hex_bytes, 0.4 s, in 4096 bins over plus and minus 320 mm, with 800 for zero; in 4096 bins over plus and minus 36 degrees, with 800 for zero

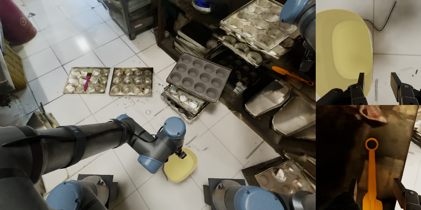R 626 512 427, 28 94 -20, -58 0 -82, 54. L 73 772 127, 7 99 -8, -62 11 78, 40. Camera 1007, -1 90 44, 100 1 0

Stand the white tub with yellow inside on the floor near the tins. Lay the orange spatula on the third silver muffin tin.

7F67FC81380080080062E81F7E28227FF8138138BC
